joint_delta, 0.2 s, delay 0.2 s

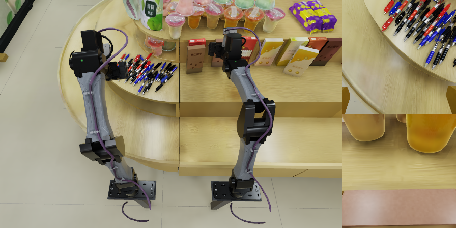R joints 5 116 105 -10 5 2, 610 -189 278, 94 0 -35, 0 -100 0, 93. L joints 10 97 127 -85 0 0, 364 293 352, 56 9 -83, 17 -99 0, 92. Camera -162 34 944, 51 3 -86, 1 -100 -2

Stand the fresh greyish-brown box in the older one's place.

R502497593399503500501 L500500500500500500501
